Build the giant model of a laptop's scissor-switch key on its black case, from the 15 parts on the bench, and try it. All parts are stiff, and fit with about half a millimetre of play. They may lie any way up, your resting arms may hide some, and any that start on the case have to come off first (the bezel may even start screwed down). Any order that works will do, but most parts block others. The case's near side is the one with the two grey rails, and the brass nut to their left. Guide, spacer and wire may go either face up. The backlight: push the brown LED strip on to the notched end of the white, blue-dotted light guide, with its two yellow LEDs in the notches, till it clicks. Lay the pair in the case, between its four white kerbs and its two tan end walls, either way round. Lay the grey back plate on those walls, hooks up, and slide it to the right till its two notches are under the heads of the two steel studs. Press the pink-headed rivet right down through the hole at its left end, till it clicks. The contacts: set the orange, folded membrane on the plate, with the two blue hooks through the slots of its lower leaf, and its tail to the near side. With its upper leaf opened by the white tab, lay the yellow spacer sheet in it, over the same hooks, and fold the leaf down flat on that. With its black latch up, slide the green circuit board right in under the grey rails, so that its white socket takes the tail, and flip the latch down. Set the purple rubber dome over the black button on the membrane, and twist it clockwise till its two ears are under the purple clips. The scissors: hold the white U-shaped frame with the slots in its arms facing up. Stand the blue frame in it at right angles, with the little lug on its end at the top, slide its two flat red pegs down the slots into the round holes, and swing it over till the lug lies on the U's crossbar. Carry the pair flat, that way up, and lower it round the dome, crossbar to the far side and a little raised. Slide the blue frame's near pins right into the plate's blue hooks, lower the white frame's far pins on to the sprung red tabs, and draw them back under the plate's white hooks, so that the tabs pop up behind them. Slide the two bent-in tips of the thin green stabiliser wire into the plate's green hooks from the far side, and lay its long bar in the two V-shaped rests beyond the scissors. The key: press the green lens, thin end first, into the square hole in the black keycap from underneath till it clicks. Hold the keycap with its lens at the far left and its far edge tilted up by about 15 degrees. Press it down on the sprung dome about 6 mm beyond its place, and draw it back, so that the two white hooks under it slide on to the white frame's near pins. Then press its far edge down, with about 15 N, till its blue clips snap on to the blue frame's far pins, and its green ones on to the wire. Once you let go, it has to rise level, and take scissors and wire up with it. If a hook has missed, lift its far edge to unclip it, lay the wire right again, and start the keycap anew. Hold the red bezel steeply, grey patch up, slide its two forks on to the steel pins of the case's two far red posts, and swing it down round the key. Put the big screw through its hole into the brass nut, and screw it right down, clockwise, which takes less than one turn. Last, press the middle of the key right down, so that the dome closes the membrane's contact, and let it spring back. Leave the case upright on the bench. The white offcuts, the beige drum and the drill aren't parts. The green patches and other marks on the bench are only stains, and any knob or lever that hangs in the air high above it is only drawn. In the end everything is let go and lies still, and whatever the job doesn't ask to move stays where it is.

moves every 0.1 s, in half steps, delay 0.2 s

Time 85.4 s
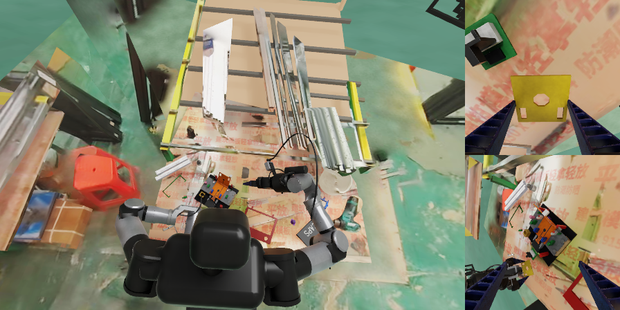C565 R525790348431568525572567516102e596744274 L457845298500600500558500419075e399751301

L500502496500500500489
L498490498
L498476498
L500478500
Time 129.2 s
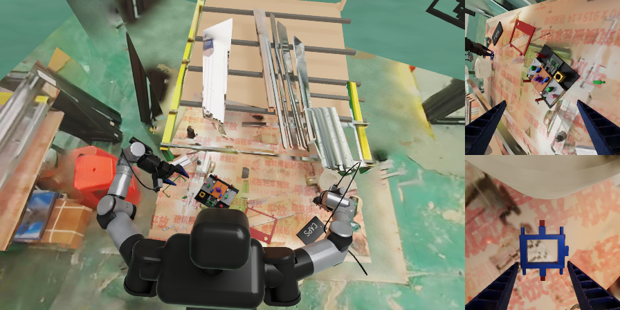C565 R635845333513597523587500451070e600735276 L440790350568568471427566483103e389735304

R498500500500500500487
R500500500500500500488
R500500500500500500488
R500486500
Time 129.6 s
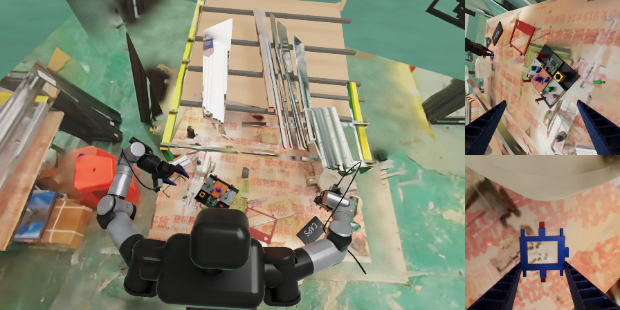C565 R635845334513597523587500451060e600735276 L440790350568568471427566483103e389735304

R500472500
R502466500
R498468498
R498482498
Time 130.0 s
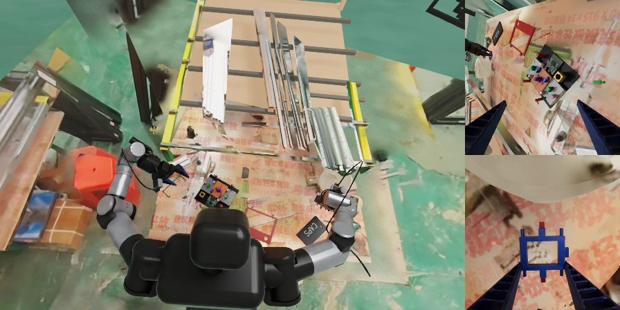C565 R635841334513596523587501450060e602732275 L440790350568568471427566483103e389735304

R500496498
hold
hold
hold
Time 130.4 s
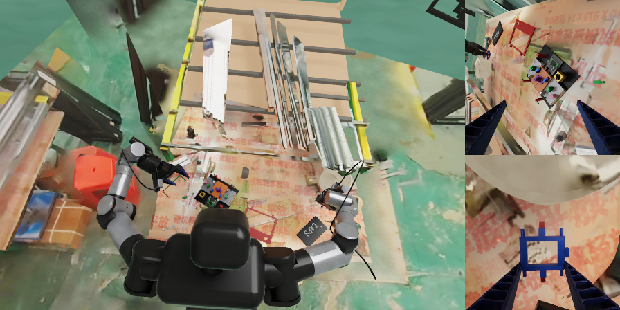C565 R635838334513596523587501451060e603729274 L440790350568568471427566483103e389735304

hold
R478502503498524502490
R456504506496550504490
R441504515498554504490
R441504513498554504490
R441504511498554502490
R443504513498556500490
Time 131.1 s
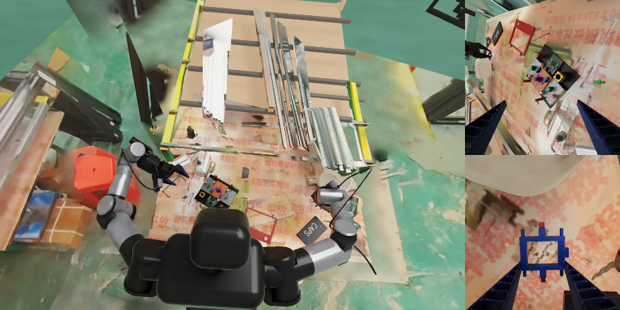C565 R627839335518597515563501423060e602729277 L440790350568568471427566483103e389735304

R441504513500554500490
R443504513500554498490
R445504511500556496490
R443504513502556494490
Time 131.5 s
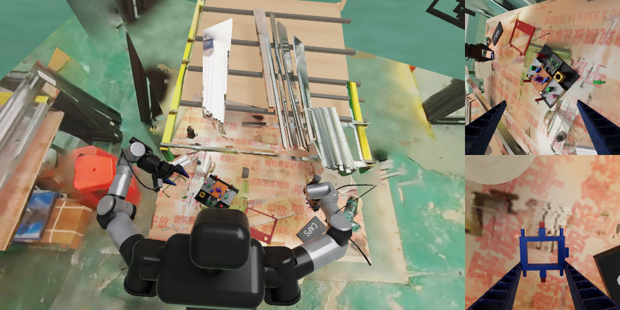C565 R615840337523597506524500403060e599730282 L440790350568568471427566483103e389735304

R466502508502530496490
R488500505
R504498500
hold
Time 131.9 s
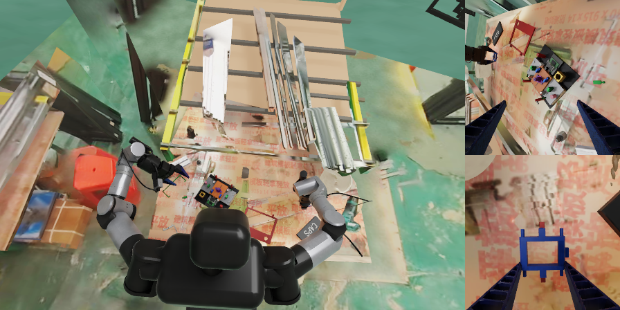C565 R607841339526597499495501400060e596733286 L440790350568568471427566483103e389735304

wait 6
R500514500
R500528500
R498524498
R500510498
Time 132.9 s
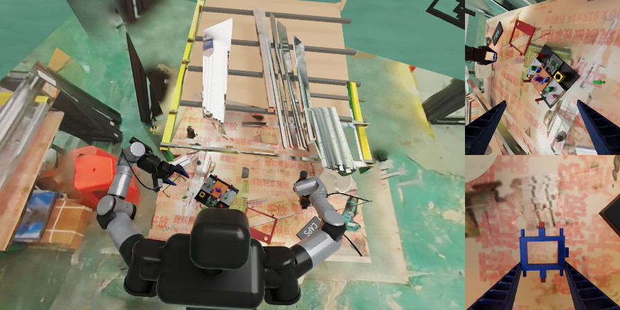C565 R607842339526597500495501400060e595733286 L440790350568568471427566483103e389735304

R502504500
R500506500
R500504500
hold
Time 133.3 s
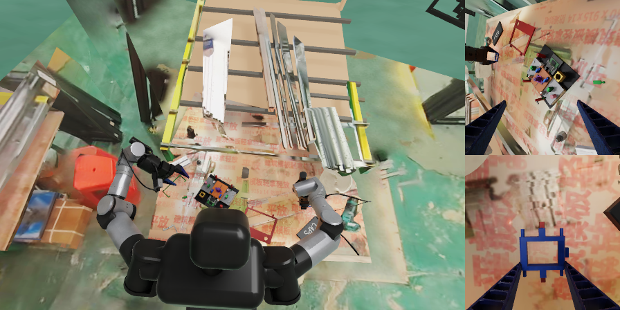C565 R607844339526597499495501400060e594735287 L440790350568568471427566483103e389735304

R500502498500500500514
R498502500500500500511
R498502500500500500507
hold
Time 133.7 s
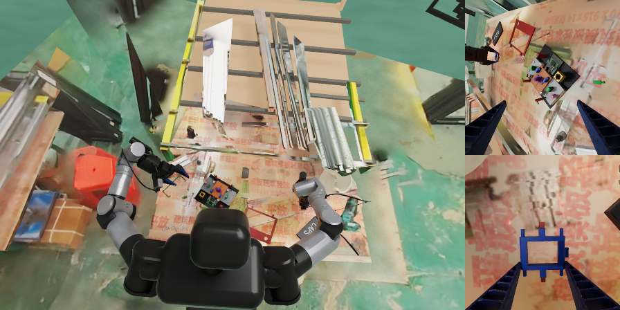C565 R607845339526596499495501400071e594735287 L440790350568568471427566483103e389735304

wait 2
R496478500
R492456500
R488426503
R482408505
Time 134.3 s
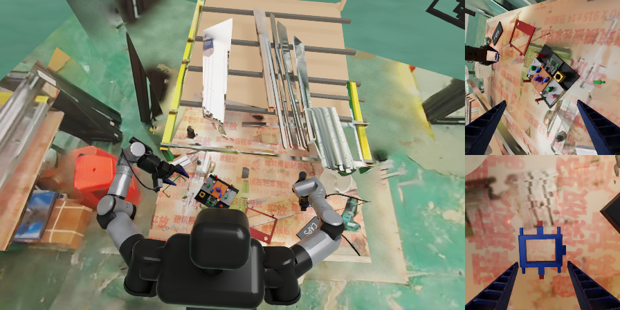C565 R607840338527596499494500400071e596732286 L440790350568568471427566483103e389735304

R488440505
R492482504
R496500498
hold
